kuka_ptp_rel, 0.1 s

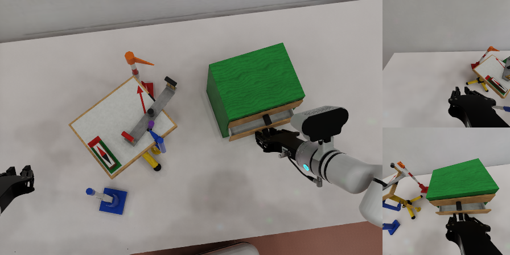R joints 5 83 47 108 23 -37 -127, 341 -201 82, 55 27 -79, 8 -96 -26, 30. L joints -18 -43 125 129 -48 -49 -61, 344 293 233, 52 -8 -85, -14 -99 1, 22. Camera 171 13 935, 25 -6 -97, -23 -97 0

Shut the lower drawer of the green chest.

R: PTP_REL {A1 0.77, A2 0.03, A3 0.04, A4 -0.58, A5 0.47, A6 0.00, A7 0.04}
R: GRIP(30.3)
L: PTP_REL {A1 -0.02, A2 0.02, A3 0.00, A4 -0.12, A5 -0.08, A6 0.05, A7 0.08}
